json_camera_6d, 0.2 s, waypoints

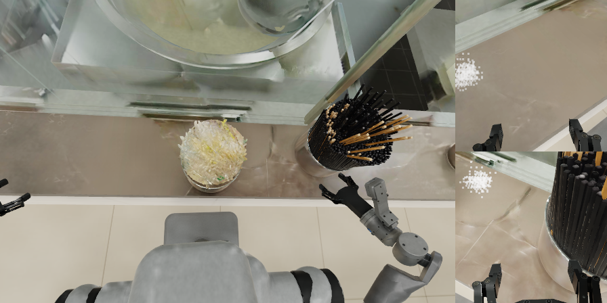R 347 101 729, -41 -57 71, 88 -45 15, 72. L -601 109 618, 33 -48 81, 87 49 -7, 72. Camera 875, 11 -31 -94
{"right": {"position": [0.347, 0.101, 0.729], "rotation": [-0.234, -0.687, -0.688, 0.882, -0.447, 0.147], "gripper": 0.072}, "left": {"position": [-0.601, 0.109, 0.618], "rotation": [0.361, -0.729, -0.582, 0.872, 0.485, -0.067], "gripper": 0.072}}

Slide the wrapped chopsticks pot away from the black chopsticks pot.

{"right": {"position": [0.275, 0.091, 0.757], "rotation": [-0.541, -0.312, -0.781, 0.646, -0.749, -0.147], "gripper": 0.072}, "left": {"position": [-0.601, 0.109, 0.618], "rotation": [0.361, -0.729, -0.582, 0.872, 0.485, -0.067], "gripper": 0.072}}
